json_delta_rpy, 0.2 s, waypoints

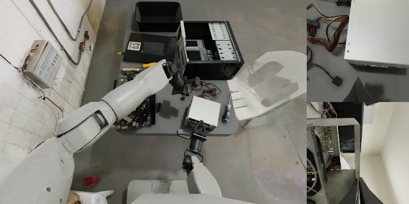R 436 -189 130, 94 -34 4, -4 1 100, 3. L 585 -125 157, -16 -60 -78, -97 25 0, 0. Base. Head 0 62. Camera 162 57 855, 47 0 -88, 1 -100 0

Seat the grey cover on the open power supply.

{"right": {"position": {"x": -0.4, "y": 0.0, "z": -4.5}, "rotation": {"roll": 0.0, "pitch": 0.1, "yaw": 0.1}, "grip": 0.00}, "left": {"position": {"x": -0.7, "y": -3.6, "z": -1.5}}}
